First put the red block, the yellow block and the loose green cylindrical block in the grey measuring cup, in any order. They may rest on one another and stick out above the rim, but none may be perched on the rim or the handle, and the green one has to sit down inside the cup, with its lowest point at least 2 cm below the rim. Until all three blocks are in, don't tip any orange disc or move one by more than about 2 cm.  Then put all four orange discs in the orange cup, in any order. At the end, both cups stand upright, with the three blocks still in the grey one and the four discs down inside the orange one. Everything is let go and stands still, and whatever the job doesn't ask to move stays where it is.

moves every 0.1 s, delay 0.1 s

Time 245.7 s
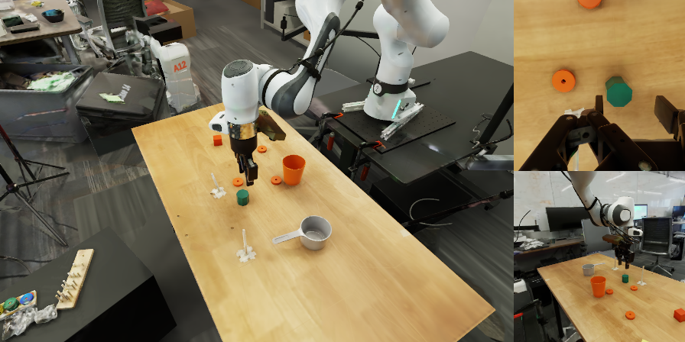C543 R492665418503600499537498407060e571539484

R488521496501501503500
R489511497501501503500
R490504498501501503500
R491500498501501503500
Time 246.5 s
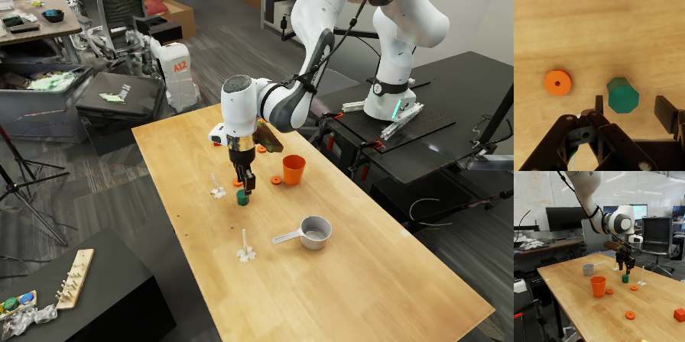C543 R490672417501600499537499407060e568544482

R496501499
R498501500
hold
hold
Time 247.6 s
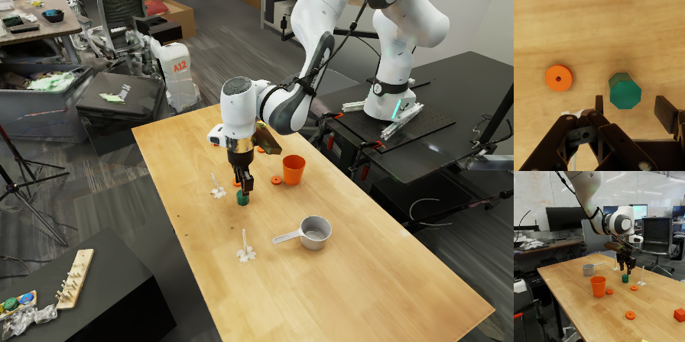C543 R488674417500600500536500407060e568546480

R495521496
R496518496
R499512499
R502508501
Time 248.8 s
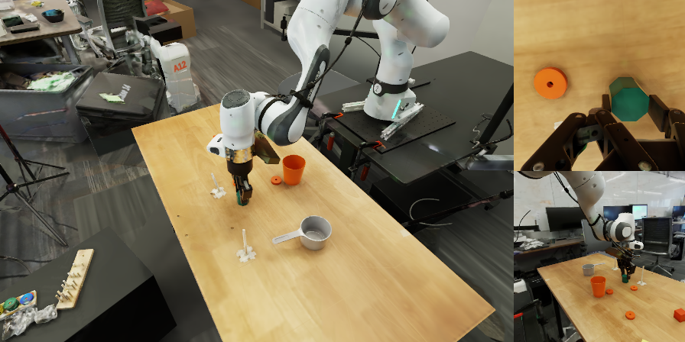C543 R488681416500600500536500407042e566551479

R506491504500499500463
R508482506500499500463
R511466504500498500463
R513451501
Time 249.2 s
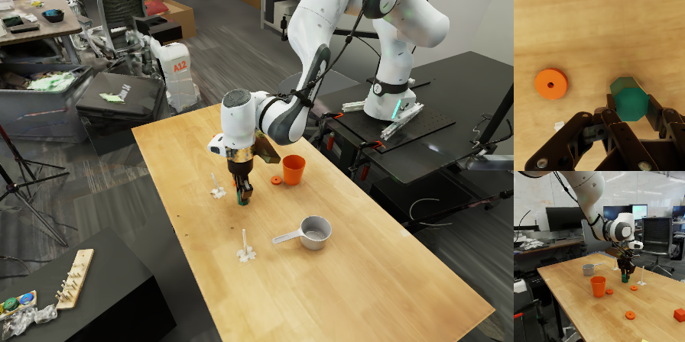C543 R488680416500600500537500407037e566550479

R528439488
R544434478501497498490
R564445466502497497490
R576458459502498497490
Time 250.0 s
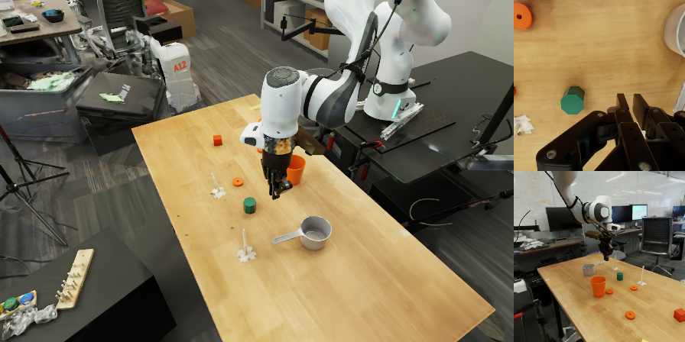C543 R515659395499600498543499410010e581534476

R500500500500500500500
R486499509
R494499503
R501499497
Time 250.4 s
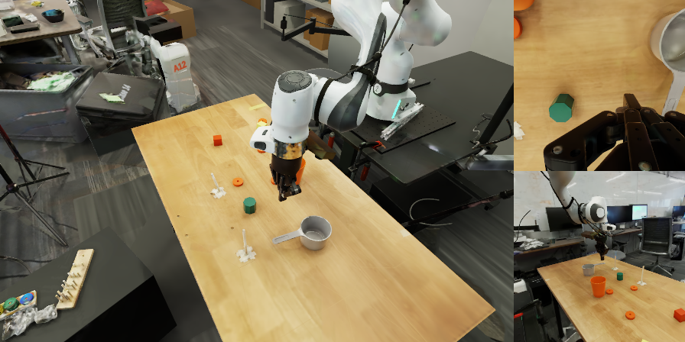C543 R518659393498600499543500410000e583534475

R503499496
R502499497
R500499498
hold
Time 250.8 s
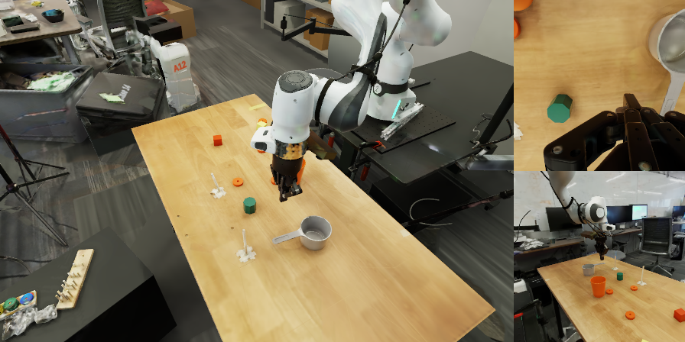C543 R518659393499600499544500410000e583534475

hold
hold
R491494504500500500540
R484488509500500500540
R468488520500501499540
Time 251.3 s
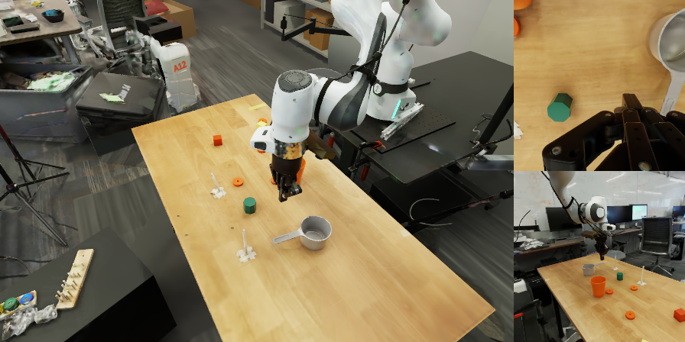C543 R517658393498600499544499410008e582534476

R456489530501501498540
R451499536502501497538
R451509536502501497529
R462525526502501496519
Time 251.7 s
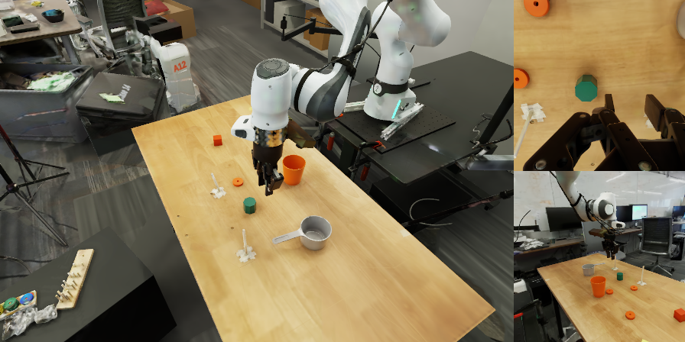C543 R504655401497600498543499410045e578534479

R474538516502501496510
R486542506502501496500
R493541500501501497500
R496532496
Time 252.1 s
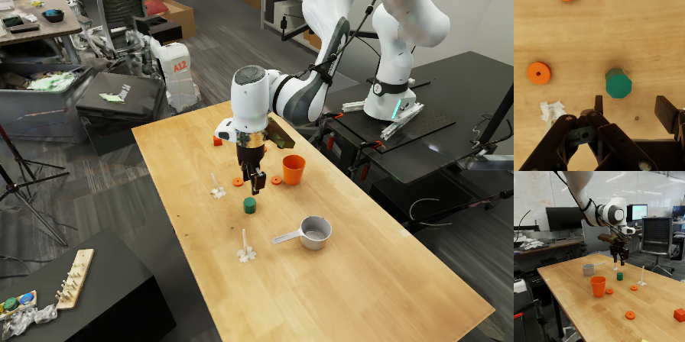C543 R496664409500600500543500410061e572540480

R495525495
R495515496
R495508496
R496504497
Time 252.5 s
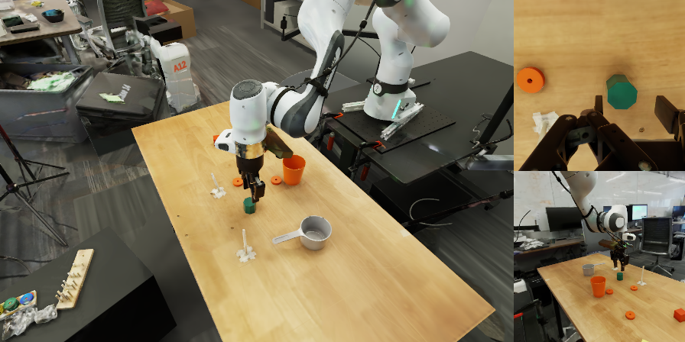C543 R495671408501600500543500410061e570544478

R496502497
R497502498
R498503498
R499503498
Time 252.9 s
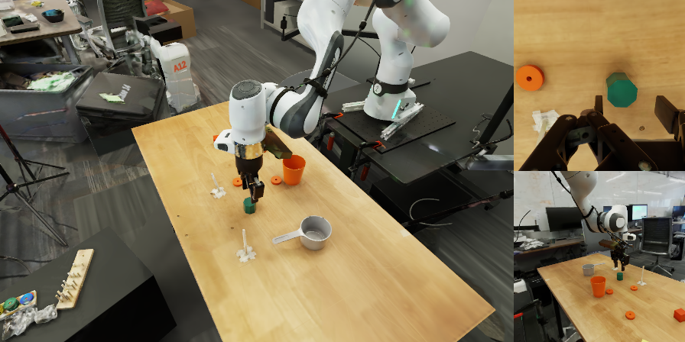C543 R495671408500600500543500410061e570545478

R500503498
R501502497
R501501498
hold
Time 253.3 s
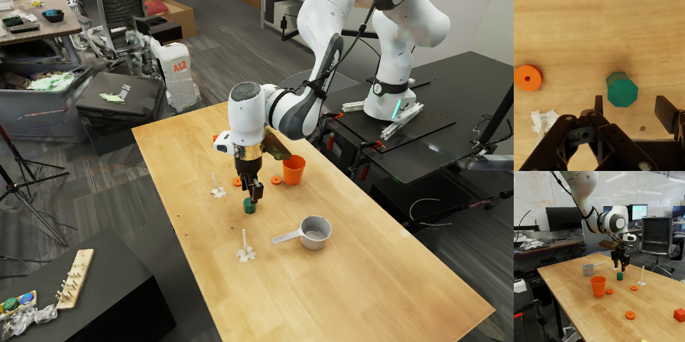C543 R494672408501600499542499409061e570546477

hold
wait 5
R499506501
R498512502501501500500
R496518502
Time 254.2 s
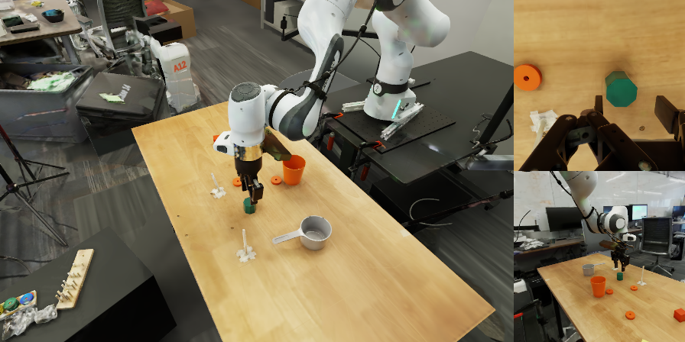C543 R494673408501600500542499409061e570546477

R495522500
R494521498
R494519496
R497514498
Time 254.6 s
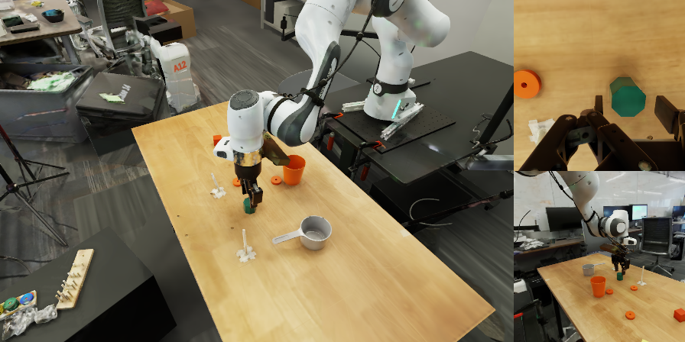C543 R494678409502600501542500409061e569549476

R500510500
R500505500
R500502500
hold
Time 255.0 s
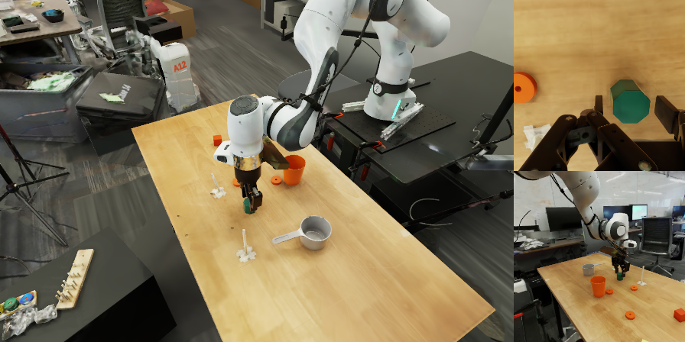C543 R494681409502600501542500409061e568551476

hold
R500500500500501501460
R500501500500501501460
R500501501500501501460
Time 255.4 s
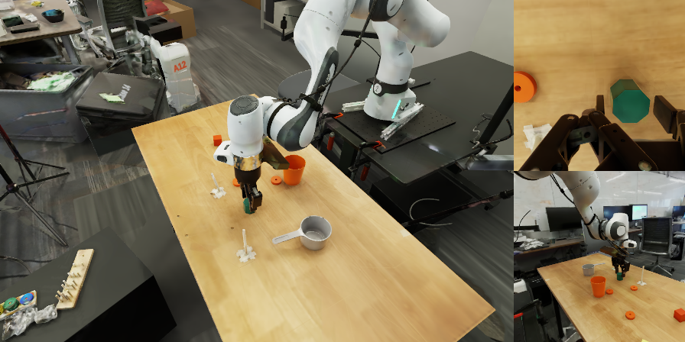C543 R494681408501600501542500409053e568551476

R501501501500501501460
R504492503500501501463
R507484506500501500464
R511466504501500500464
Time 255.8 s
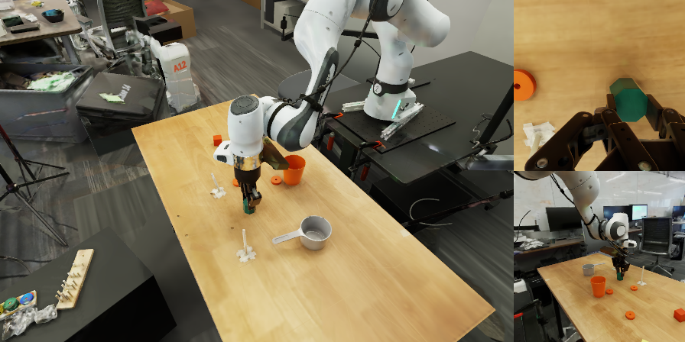C543 R494681408501600500542500409037e568551476

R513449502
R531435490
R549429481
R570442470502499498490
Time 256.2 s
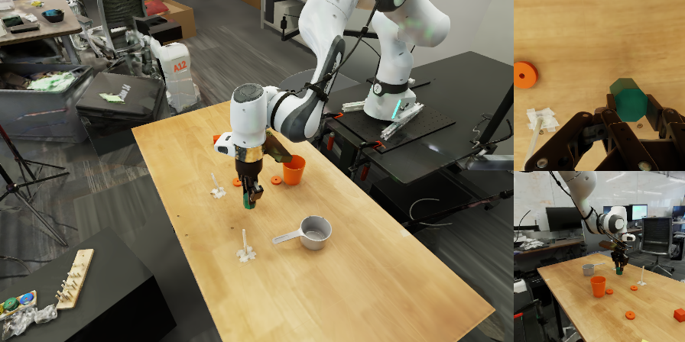C543 R495670405498600499542499409037e572545476

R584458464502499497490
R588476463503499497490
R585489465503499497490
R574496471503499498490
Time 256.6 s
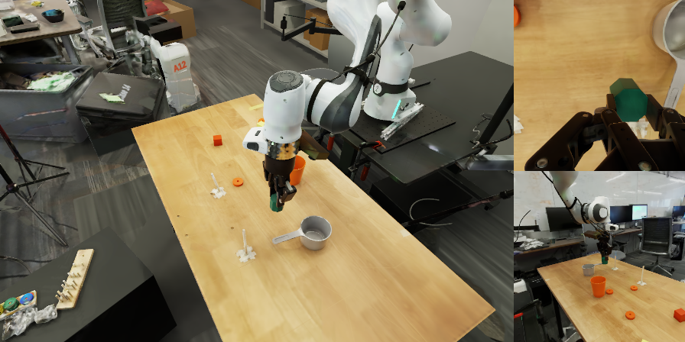C543 R517659390499600498544499410037e582536474

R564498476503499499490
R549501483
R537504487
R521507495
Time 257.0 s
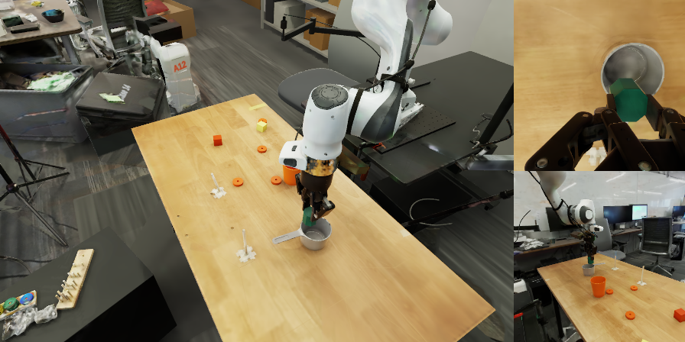C543 R537660380501600500545499411037e589535469

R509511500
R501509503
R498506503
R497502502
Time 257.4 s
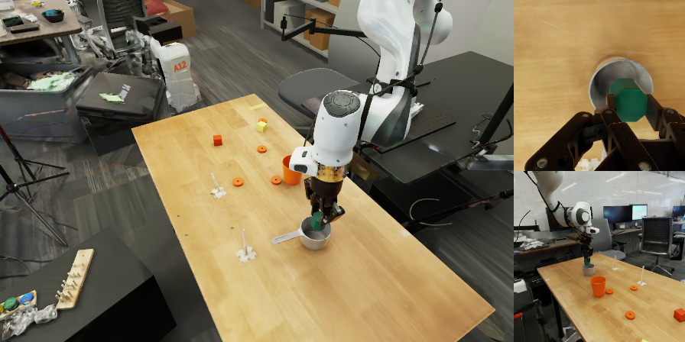C543 R541663379501600500545500410037e590535468

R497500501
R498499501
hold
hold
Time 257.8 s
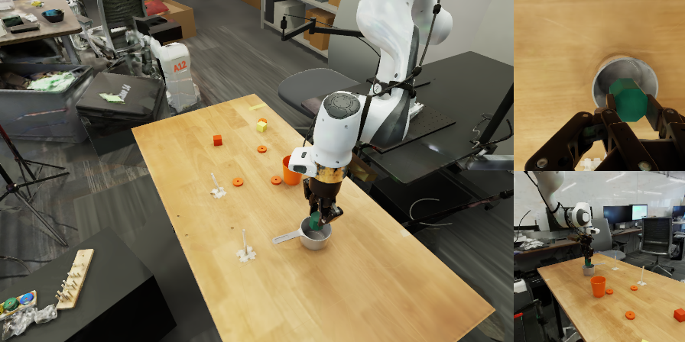C543 R540664380500600501545501410037e590535468

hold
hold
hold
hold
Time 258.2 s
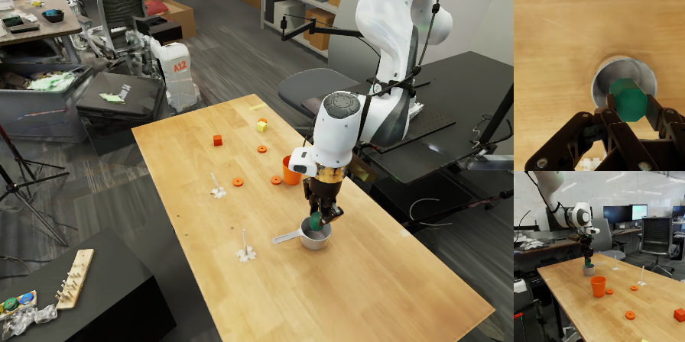C543 R541664380500600501545501410037e589536468

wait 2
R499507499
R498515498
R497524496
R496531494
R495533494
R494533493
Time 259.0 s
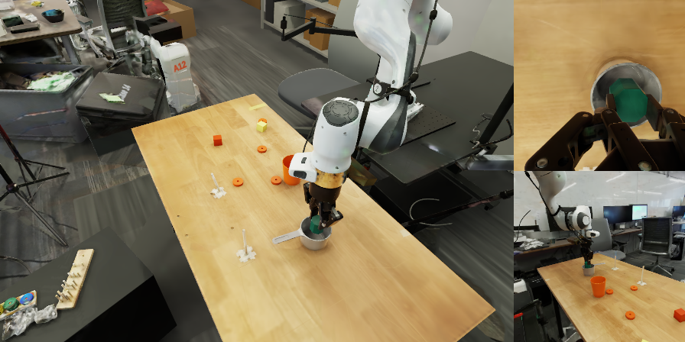C543 R541669380501600501545501411037e588538467

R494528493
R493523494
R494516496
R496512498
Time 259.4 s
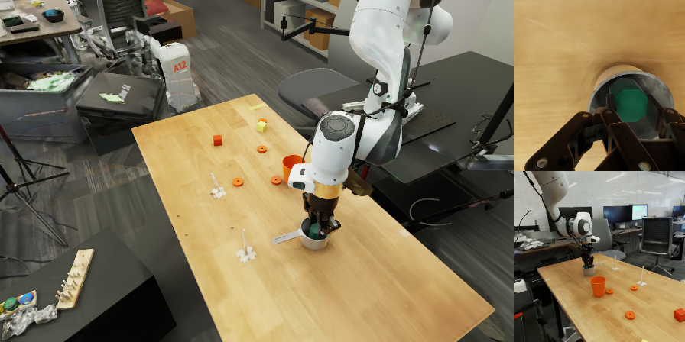C543 R542677380501600501545500411037e587542464

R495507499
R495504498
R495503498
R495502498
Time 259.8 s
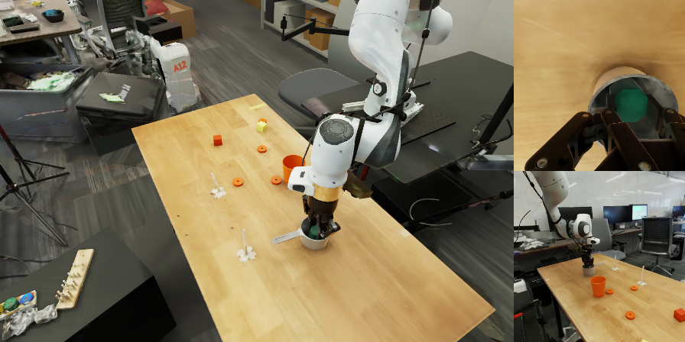C543 R542679380501600501545500410037e586544464

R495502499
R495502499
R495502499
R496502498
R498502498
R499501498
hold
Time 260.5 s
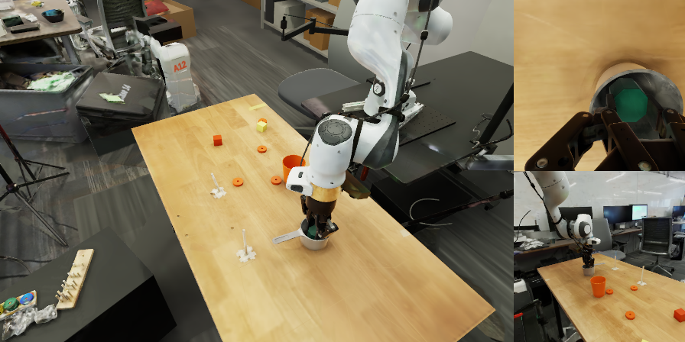C543 R540679380500600501544500410037e586544464

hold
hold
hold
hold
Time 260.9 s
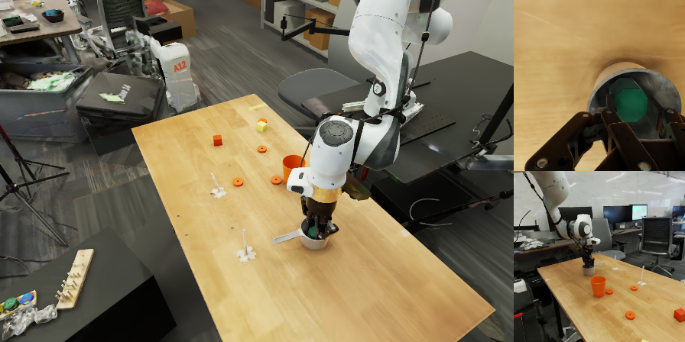C543 R540679379500600501545501411037e586545463

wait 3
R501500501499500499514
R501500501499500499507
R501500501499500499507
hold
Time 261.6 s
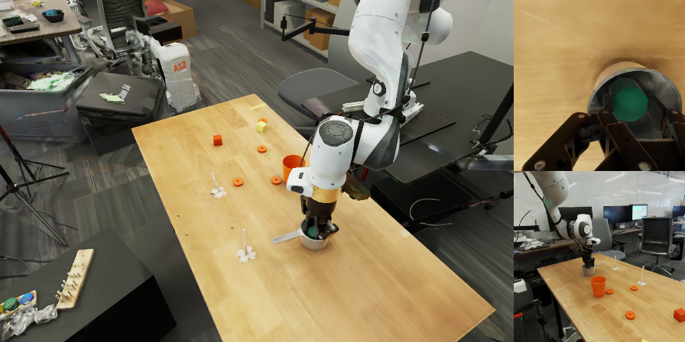C543 R540679379500600501545501411043e586545463

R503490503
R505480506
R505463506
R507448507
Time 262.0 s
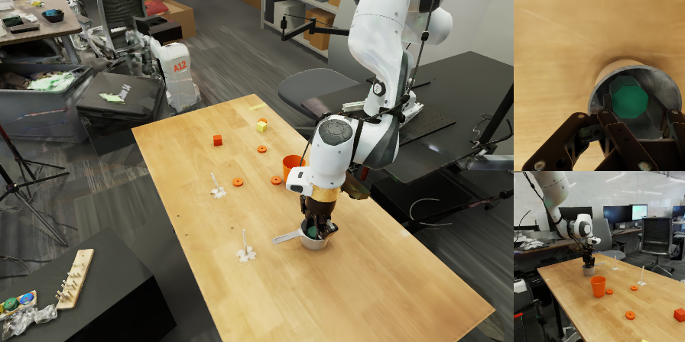C543 R539678379499600500545500410043e587543464

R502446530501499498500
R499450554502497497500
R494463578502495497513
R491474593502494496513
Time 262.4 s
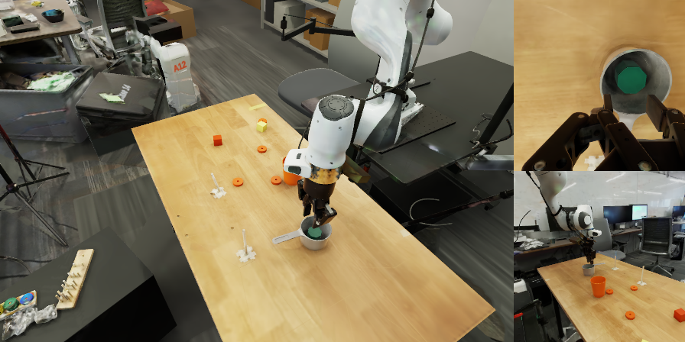C543 R536666384498600499545500411045e588535470

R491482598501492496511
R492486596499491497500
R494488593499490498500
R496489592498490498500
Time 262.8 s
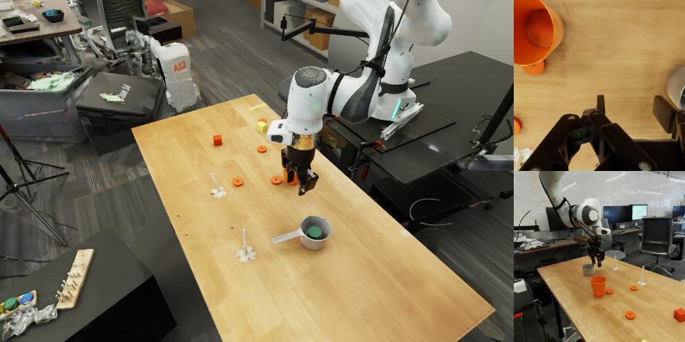C543 R528662410500600502550502414057e587525482

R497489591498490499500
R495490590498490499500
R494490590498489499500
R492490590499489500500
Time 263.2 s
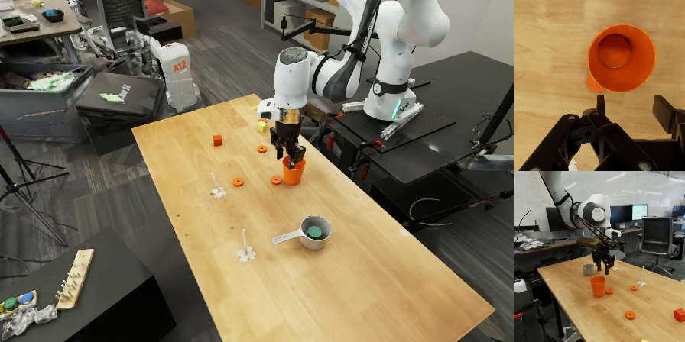C543 R522662437501600502557501418057e588518494

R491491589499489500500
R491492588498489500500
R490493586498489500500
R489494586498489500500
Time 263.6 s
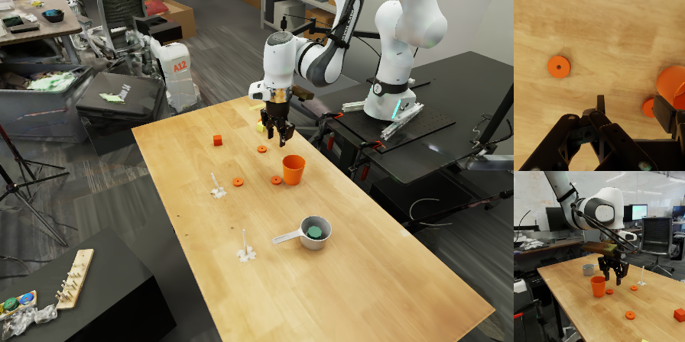C543 R516661465501600502565501424057e588515504

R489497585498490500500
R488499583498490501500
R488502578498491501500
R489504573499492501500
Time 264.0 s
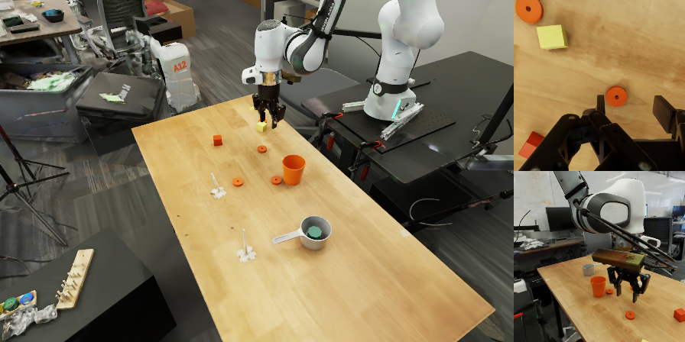C543 R510662492501600501571500430057e587513512

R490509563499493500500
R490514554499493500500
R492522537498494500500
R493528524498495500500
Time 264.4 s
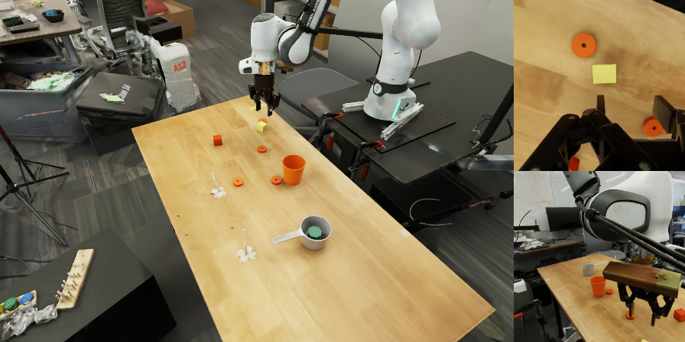C543 R507664513501600502575500434057e585514518

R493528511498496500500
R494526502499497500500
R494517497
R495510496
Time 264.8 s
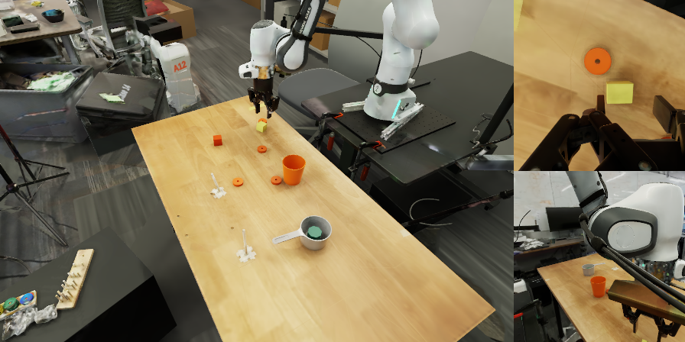C543 R506671518502600501576500435057e580518520

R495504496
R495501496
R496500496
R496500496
